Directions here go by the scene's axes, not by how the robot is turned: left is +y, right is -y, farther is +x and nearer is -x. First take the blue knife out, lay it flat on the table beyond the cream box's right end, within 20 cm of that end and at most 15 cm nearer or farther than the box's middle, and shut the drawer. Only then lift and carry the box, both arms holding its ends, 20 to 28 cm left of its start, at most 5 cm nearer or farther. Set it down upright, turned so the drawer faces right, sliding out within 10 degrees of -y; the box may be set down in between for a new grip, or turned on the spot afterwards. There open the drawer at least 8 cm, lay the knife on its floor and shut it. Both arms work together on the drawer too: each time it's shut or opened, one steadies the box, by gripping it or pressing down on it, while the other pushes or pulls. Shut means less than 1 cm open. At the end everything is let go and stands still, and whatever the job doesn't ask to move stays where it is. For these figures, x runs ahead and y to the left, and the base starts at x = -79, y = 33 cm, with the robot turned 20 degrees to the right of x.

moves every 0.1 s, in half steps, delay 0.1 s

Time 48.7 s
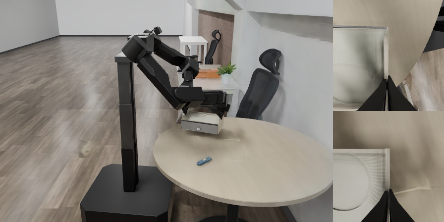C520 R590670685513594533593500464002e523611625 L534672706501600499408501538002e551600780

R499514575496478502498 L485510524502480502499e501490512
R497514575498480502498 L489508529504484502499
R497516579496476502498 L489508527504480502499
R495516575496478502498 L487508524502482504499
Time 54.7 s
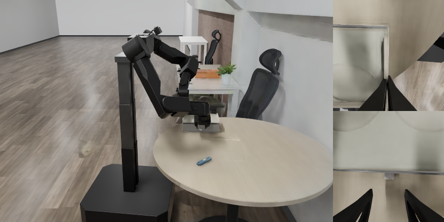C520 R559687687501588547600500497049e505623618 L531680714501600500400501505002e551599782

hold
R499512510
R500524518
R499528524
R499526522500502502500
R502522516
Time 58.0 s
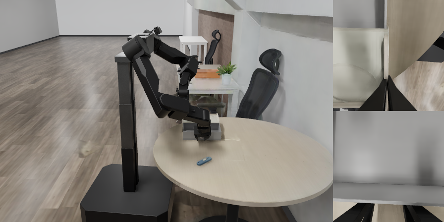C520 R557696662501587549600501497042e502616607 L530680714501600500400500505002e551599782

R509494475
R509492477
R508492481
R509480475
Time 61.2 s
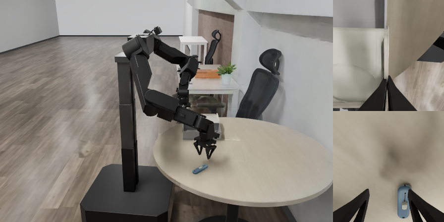C520 R553689595499600498567499425059e486605590 L530680714501600500400501505002e551599782

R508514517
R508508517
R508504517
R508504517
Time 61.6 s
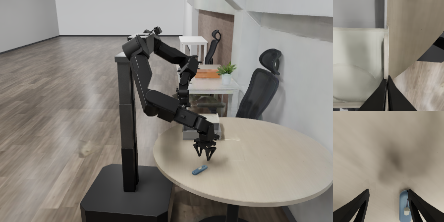C520 R553691595499600498566500425059e487606591 L530680714501600500400501505002e551599782

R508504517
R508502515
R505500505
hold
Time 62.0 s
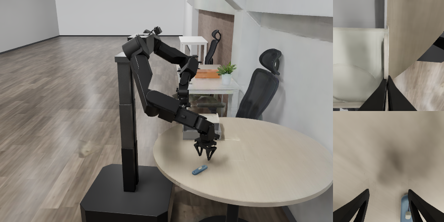C520 R554691597499600499567500426059e488607591 L530680714501600500400501505002e551599782

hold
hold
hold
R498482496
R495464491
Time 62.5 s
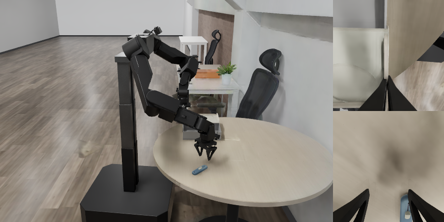C520 R554691597499600499567500426059e488606591 L530680714501600500400501505002e551599782

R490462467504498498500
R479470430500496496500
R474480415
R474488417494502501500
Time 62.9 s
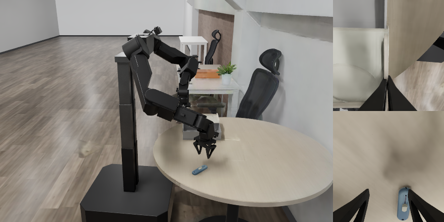C520 R552687593500600502570501429059e486603589 L530680714500600500400501505002e551599782

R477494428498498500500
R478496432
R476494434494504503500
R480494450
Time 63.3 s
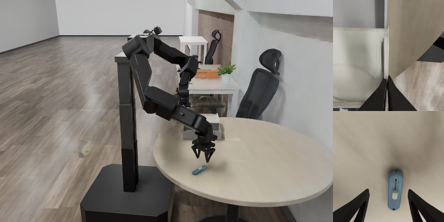C520 R550687583500600502572501430059e486600587 L530680714501600500400501505002e551599782

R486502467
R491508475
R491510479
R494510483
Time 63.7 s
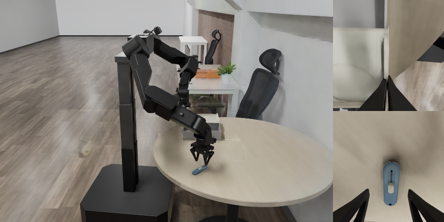C520 R548689578499600500571500430059e487599586 L530680714501600500400501505002e551599782

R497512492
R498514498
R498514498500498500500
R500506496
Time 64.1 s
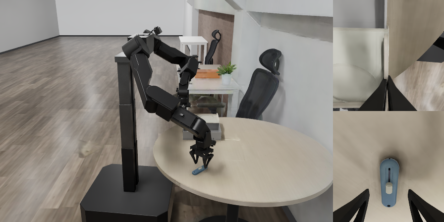C520 R547692577499600500571500430059e488599587 L530680714501600500400501505002e551599782

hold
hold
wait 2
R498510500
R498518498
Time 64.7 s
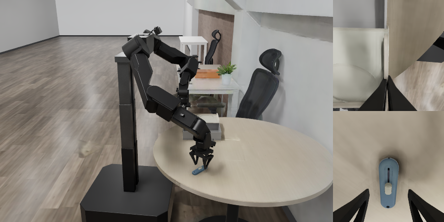C520 R547692576500600499571500430059e489599587 L530680714501600500400501505002e551599782

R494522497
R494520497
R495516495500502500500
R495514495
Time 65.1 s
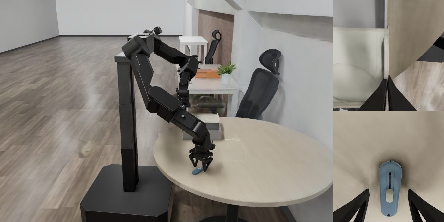C520 R546696576499600500572501430059e491600589 L530680714501600500400501505002e551599782

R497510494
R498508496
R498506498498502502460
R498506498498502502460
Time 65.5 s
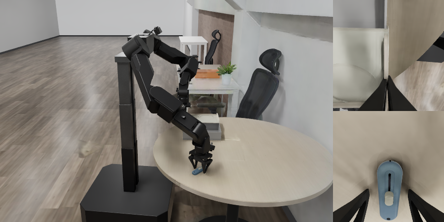C520 R546698575500600500571500430052e492601589 L530680714501600500400501505002e551599782

R495506505500500502460
R492506503500500502472
R495506505500500502472
R494506503500500502472
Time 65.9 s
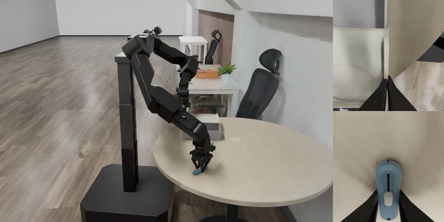C520 R547698575500600500570500429029e492601589 L530680714501600500400501505002e551599782

R495488505
R494468503
R499434508
R494408497
R493412505
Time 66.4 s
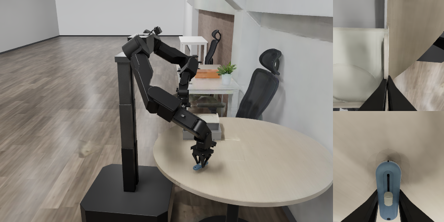C520 R547691579497600500570502429029e489600588 L530680715501600500400501505002e551599782

R497428529499498494490
R498462530502494496490
R493484509
R490490487
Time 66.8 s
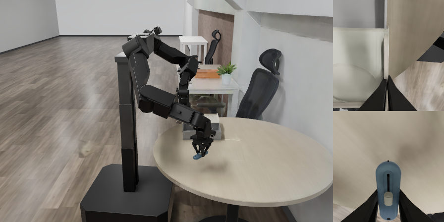C520 R547681584499600501571501430029e481597584 L530680714501600500400501505002e551599782

R490492485
R490492485
R490492485
R490492487
R495496493
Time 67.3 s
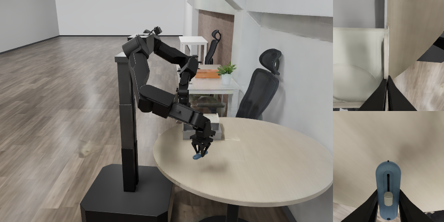C520 R547680582499600500571501430029e481597584 L530680714501600500400501505002e551599782

hold
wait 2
R504498514500506500490
R505496526500510500490
R513496557504512500490
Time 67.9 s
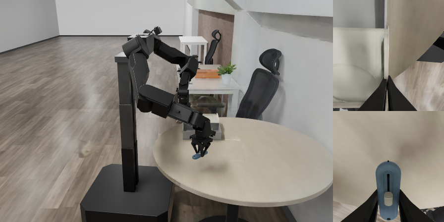C520 R546679582499600499569500427029e480597583 L530680714501600500400501505002e551599782

R517498577504518500490
R519500574504512498490
R521504588506510497490
R521500588504518498490
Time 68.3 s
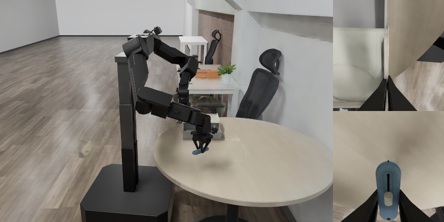C520 R548678591498600497558499418029e478601585 L530680714501600500400501505002e551599782

R524496600506516497490
R522498604508514497490
R524498602508516497490e521526522
R522496596506518497490e525520521
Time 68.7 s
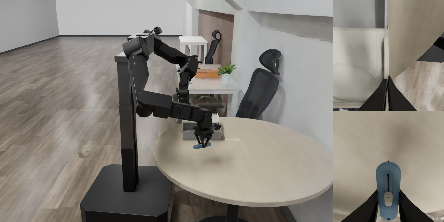C520 R552677605499600498543498410029e478607589 L530680714501600500400501505002e551599782

R519496594502514500490
R532488601505514495490
R532488601505516495490
R529488593504518498490e544518529
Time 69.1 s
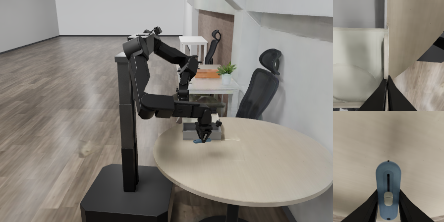C520 R554677620498600499528499404029e482612593 L530680714501600500400501505002e551599782

R529488591503518496490e550508528
R531484591502512498490
R536482596503514496490
R536484600503514494490
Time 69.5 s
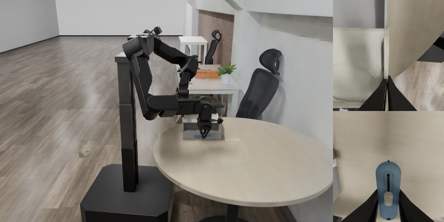C520 R556677634497600499510499401029e488616599 L530680714501600500400501505002e551599782

R531484595502514496490e561504539
R529482593502510496490e569492534
R531478589502502496490
R525484594503504496490
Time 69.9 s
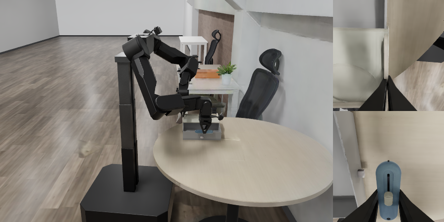C520 R560676649498600499498499400029e497619607 L530680714501600500400501505002e551599782

R520488596
R519488594e563488543
R524484586e569480540
R524492582500496496490
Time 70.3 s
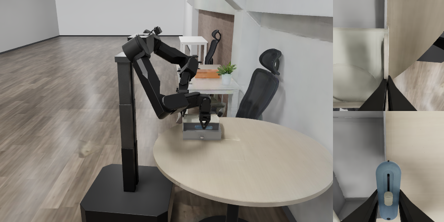C520 R560676664498600500495500400029e505621615 L530680714501600500400501505002e551599782

R518508586
R511518577
R509538545e535494536
R510554517e525492521
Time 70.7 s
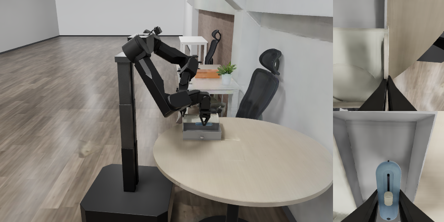C520 R562679679500600502495502400029e512622624 L530680714501600500400501505002e551599782

R510550497492498501490
R514530498
R506526513
R502528516e512498517
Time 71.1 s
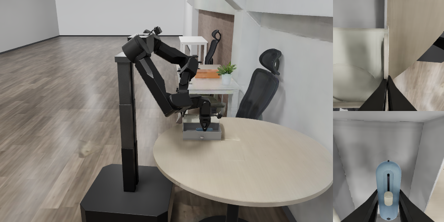C520 R564687678501600499496499400029e513622626 L530680714501600500400501505002e551599782

R496530515e512496515
R499522506
R505514509
R506508513
